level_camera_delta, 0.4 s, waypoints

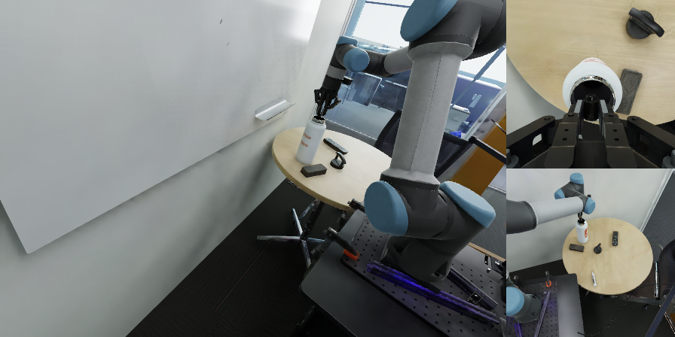R 389 360 1076, 0 100 1, 67 0 -74, 16. Camera 625, 12 56 82, 98 -20 0

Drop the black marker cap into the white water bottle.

R500508499499500500484
